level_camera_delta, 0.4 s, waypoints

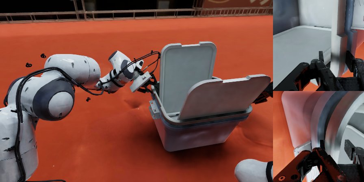R 616 578 678, -64 74 18, -77 -63 -14, 42. L 109 574 789, 67 73 13, -72 69 -13, 42. Camera 885, 0 59 80, 100 0 0

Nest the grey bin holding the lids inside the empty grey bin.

R518480495500500500499 L482480496500500500499
